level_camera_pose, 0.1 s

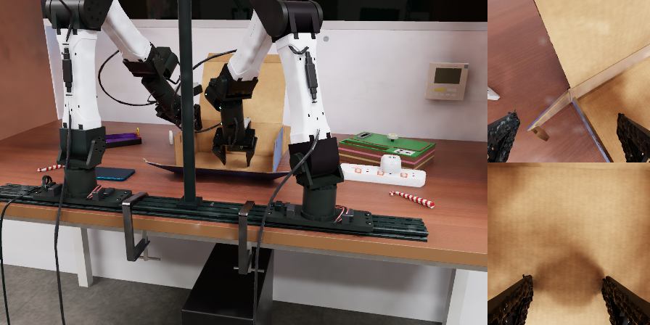R -17 350 1093, 7 91 40, 99 0 -17, 60. L -161 274 1209, 44 77 47, 73 1 -68, 87. Camera 367, 0 31 95, 100 -1 0
R496587523507591540599500483060 L460569552544577547573501432087

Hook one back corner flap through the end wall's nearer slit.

R497589523509592538598498483060 L460569552544577547573501431087
